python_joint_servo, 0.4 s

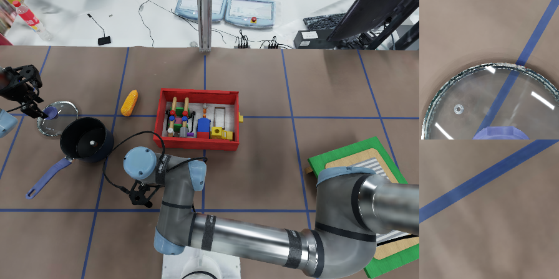R joints 15 -28 69 -88 100 -70, 305 138 22, 0 0 -100, 51 86 0, 20. L joints -68 -103 -79 -110 -132 30, 585 633 92, 0 0 -100, -87 -49 0, 76. Camera 188 -20 788, 36 -1 -93, 0 -100 1
right.servo_j([0.256, -0.489, 1.208, -1.541, 1.742, -1.215])
right.gripper.move(0.020)
left.servo_j([-1.188, -1.792, -1.380, -1.923, -2.302, 0.526])
left.gripper.move(0.076)

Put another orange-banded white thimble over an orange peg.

right.servo_j([0.258, -0.493, 1.241, -1.562, 1.743, -1.216])
right.gripper.move(0.000)
